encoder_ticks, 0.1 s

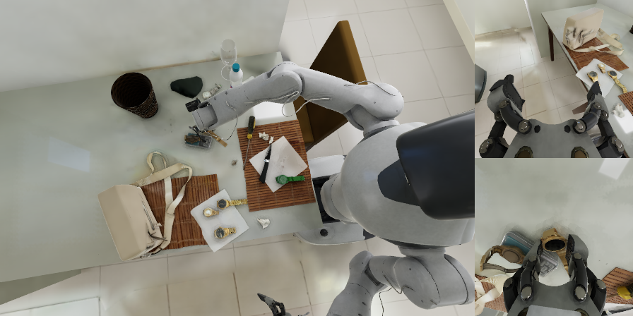R joints 18 -65 -62 -49 116 49 5, 571 -404 19, 16 -22 -96, -94 -34 -8, 44. L joints 83 -84 -122 -128 51 -32 -63, 456 339 248, 93 -26 -27, -27 -96 -1, 121. Camera 459 14 1021, -2 -24 -97, -99 13 -1
2254,1309,1338,1491,3371,2606,2101,44,2992,1089,658,595,2630,1678,1327,121

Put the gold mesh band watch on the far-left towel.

2279,1292,1287,1477,3409,2593,2111,27,2992,1089,658,595,2630,1678,1327,121
